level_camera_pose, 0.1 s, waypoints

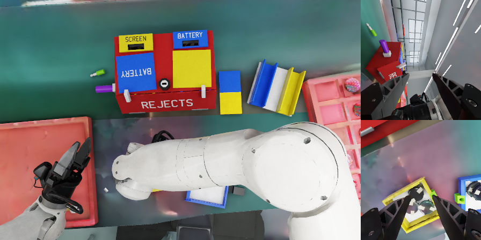R -114 814 -55, 0 100 1, 94 0 -34, 48. L -284 696 2, 49 -26 83, -13 -97 -22, 54. Camera 868, -5 99 9, 100 5 0
R472704236500600501594500466048 L429674250549474583487403478054

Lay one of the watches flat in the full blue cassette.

R486703235500600500594500466048 L429674250549474583488403477055
